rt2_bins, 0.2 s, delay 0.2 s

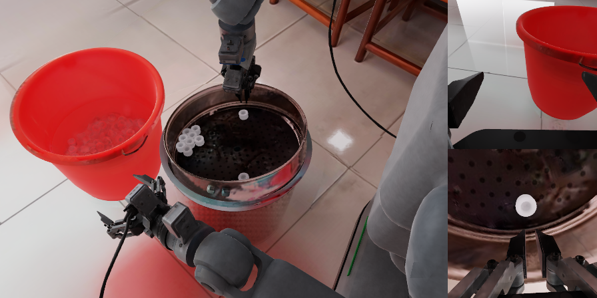R 422 -187 328, -8 -6 -100, 97 23 -9, 12. L 534 193 363, 94 -18 -29, -17 -98 4, 101. Camera 157 439 1078, 26 -51 -82, -89 -45 0

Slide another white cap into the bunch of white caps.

0 127 132 127 135 132 129 224 128 128 128 128 128 128 0
